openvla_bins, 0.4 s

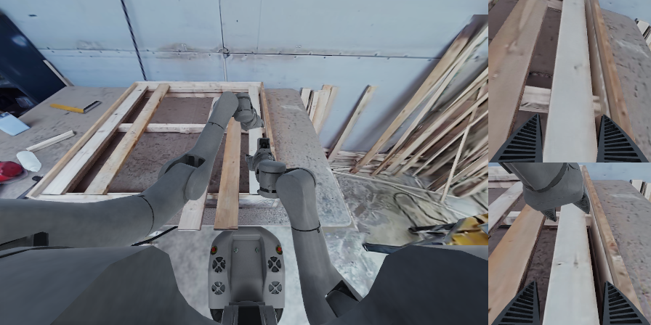R 64 -30 682, -1 -20 98, 100 1 2, 94. L 61 -207 833, 21 -2 98, 97 -15 -21, 89. Base. Head 0 54. Camera 667, 0 -59 -81

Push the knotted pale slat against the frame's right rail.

128 125 113 138 128 128 200 122 130 127 126 154 109 146 128 128 128 128 128
